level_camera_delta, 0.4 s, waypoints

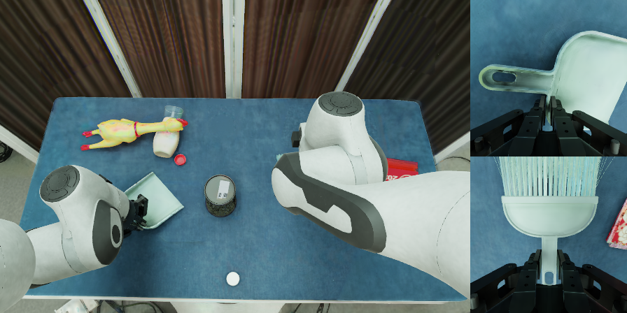R 163 778 213, 0 98 -20, 100 0 2, 19. L -256 836 154, 12 99 -2, 57 -5 82, 6. Camera 873, -1 93 38, 100 1 0

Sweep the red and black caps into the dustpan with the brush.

R535493453495466499481 L500500500500501499494
